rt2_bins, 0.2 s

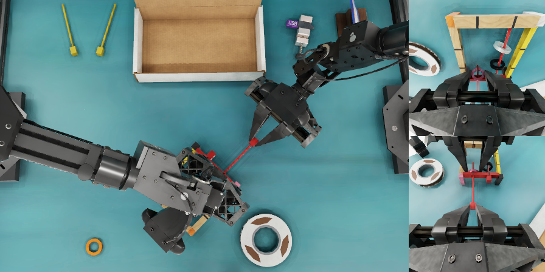R -19 -102 47, -53 54 -65, 71 70 0, 11. L -102 -18 41, 17 -18 -97, 71 70 0, 31. Camera -166 4 766, 21 0 -98, -2 -100 0

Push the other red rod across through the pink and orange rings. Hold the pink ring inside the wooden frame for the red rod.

0 125 131 128 128 128 128 255 128 128 128 128 128 128 255
